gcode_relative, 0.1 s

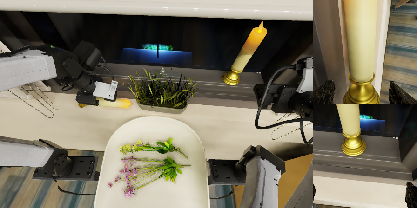R 190 -349 240, 84 1 -54, 1 -100 -1, 94. L 255 231 95, 25 6 -97, -97 7 -25, 58. Camera -79 -23 573, 54 2 -84, 2 -100 -1

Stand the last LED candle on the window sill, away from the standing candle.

T2 G91 G1 X2.3 Y1.1 Z-8.0 A0.1 B0.3 C0.1 S58.2
